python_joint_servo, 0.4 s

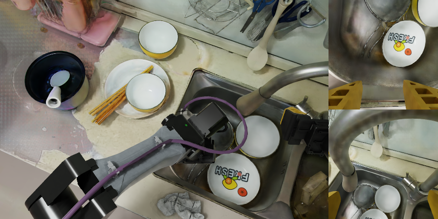R joints -17 51 63 -47 -15 -10, 272 -271 299, 83 1 -56, 1 -100 0, 93. L joints -48 105 69 -42 9 -50, 229 -68 51, 3 -28 -96, 1 -96 28, 43. Camera 69 22 809, 35 1 -94, 6 -100 1
right.servo_j([-0.304, 0.888, 1.104, -0.829, -0.264, -0.179])
right.gripper.move(0.093)
left.servo_j([-0.842, 1.830, 1.212, -0.726, 0.162, -0.878])
left.gripper.move(0.043)

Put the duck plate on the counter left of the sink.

left.servo_j([-0.955, 2.030, 1.212, -0.517, 0.096, -0.992])
